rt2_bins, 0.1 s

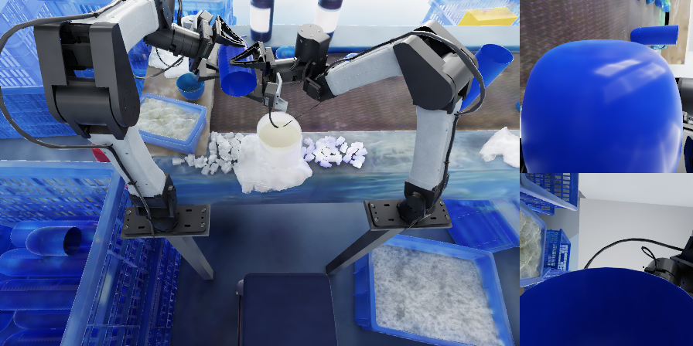R 284 127 206, -15 99 -1, -8 0 100, 87. L 332 142 221, 13 -87 -47, -3 -48 88, 98. Camera -245 108 665, 49 -5 -87, -4 -100 3

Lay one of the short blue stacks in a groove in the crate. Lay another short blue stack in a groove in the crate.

0 128 128 128 128 128 128 67 128 126 127 128 127 128 0
